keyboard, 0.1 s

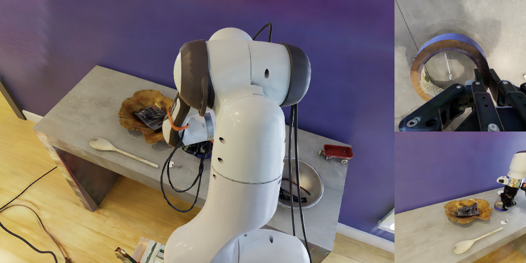R -8 951 674, -3 100 2, -65 0 -76, 14. Camera 988, 0 78 63, 100 1 0

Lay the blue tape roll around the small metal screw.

> x14
